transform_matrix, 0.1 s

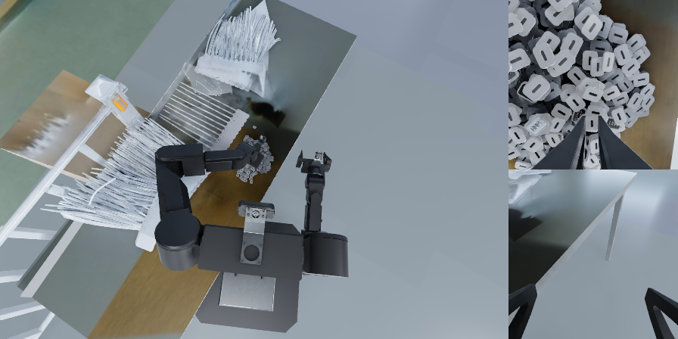R 446 -229 73, 93 1 -36, 1 -100 0, 99. L 394 28 33, 9 -20 -98, -48 -87 13, 11. Camera -5 4 1212, 29 2 -96, 10 -99 1
right matrix: 0.359 0.008 0.933 0.446 0.003 -1.000 0.007 -0.229 0.933 0.000 -0.359 0.073; gripper: 0.099
left matrix: 0.874 -0.478 0.088 0.394 -0.455 -0.868 -0.200 0.028 0.172 0.135 -0.976 0.033; gripper: 0.011

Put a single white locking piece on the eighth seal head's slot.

left matrix: 0.874 -0.478 0.089 0.397 -0.454 -0.868 -0.201 0.029 0.173 0.135 -0.976 0.047; gripper: 0.010
